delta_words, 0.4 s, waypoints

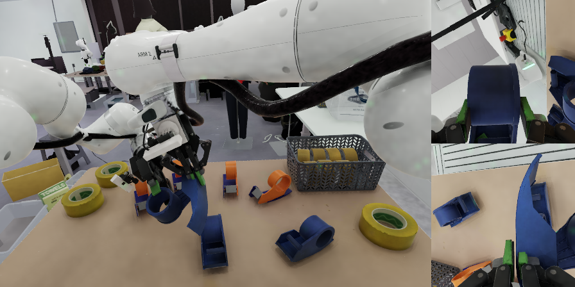R -63 334 469, 32 92 -24, -95 32 -4, 4. L -163 387 483, 40 28 -88, 29 87 41, 51. Camera 569, -3 45 89, 100 7 0

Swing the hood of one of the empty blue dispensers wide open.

R right 1 up 1 tipaway 0 close 4 L right 1 up 1 tipaway 0 open 22
